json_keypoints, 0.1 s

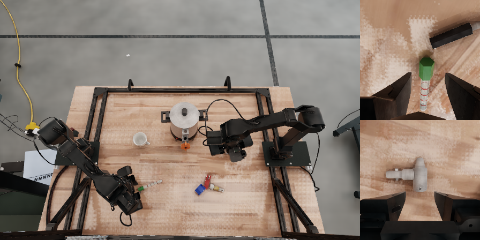R 13 -221 70, 7 -12 -99, 22 -97 14, 48. L -166 195 36, 16 -29 -94, 93 37 4, 33. Camera -313 0 1017, 45 1 -89, 0 -100 -1
{"right": {"points": [5.1, -206.4, 188.9, 6.0, -188.2, 65.5, 20.8, -254.3, 74.7]}, "left": {"points": [-184.8, 230.2, 149.5, -141.2, 204.8, 37.5, -190.2, 185.2, 35.3]}}

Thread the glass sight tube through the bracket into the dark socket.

{"right": {"points": [5.1, -206.2, 189.0, 5.9, -187.8, 65.6, 20.8, -254.3, 74.9]}, "left": {"points": [-181.8, 224.2, 131.2, -139.5, 198.4, 18.9, -188.0, 179.6, 17.0]}}
